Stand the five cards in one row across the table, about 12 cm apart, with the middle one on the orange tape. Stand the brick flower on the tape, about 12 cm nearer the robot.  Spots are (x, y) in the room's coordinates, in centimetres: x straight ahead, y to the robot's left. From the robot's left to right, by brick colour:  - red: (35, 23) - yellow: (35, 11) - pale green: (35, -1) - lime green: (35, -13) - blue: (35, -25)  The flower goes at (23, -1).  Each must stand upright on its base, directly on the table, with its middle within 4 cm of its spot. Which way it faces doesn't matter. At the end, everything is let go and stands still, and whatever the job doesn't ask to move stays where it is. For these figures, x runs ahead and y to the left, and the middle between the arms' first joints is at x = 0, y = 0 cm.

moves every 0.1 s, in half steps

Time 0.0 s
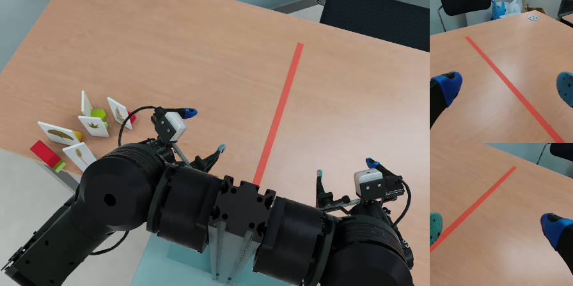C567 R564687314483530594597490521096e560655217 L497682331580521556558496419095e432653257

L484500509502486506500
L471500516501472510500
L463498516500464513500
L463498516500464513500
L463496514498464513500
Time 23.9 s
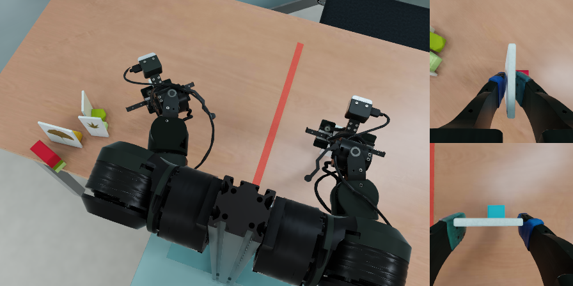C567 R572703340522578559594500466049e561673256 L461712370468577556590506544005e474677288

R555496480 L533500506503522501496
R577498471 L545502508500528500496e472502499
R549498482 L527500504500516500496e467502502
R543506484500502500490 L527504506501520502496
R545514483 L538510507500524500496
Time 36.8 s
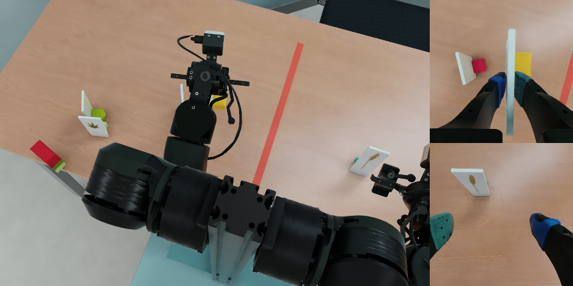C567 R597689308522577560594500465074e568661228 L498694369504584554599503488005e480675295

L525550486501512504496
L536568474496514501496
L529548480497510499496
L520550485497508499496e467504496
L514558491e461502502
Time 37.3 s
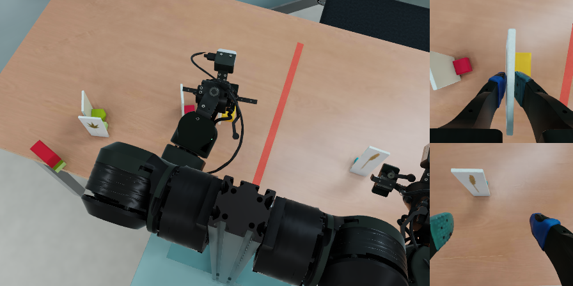C567 R597689308522577560594500465074e568661228 L504707366509584554598502480005e475676292

L505562490499506504496
L505540490
L506532494
L506530498e480498511
L505532496e475498514
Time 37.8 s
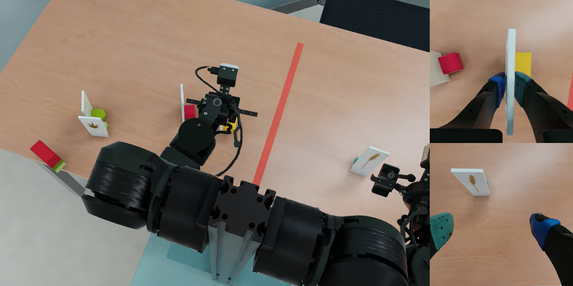C567 R597689308522577560594500465074e568661228 L505717364509585552597503478005e471676292

L498526501
L503516501
L504514499
L502514499
L504516499e489498510
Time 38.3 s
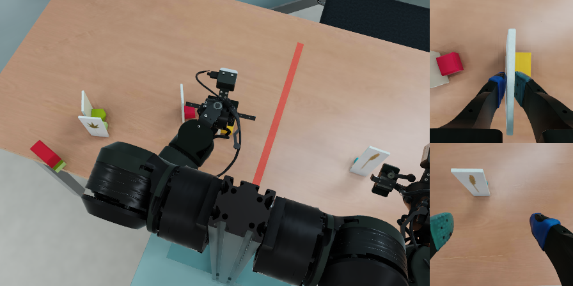C567 R597689308522577560594500465074e568661228 L505722364509584553598504478005e469676293

L504514499e489498512
L499512503
L501504504503502501529
L501500502500500500529
L503498501500500500521
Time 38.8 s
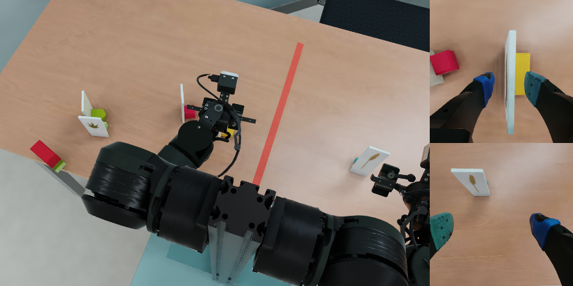C567 R597689308522577560594500465074e568661228 L505724364509585553597504478031e468676293

hold
hold
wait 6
L496476501
L492454501
L465430503506496498500
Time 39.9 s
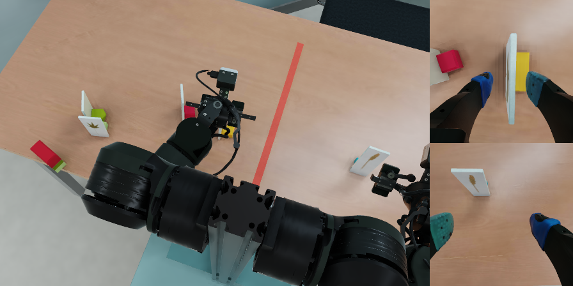C567 R597689308522577560594500465074e568661228 L504718363509585552597504477032e466676294

L440420503506494498500
L424442500506490500500
L425462501506490500500
L426480493502492499500
L447486498
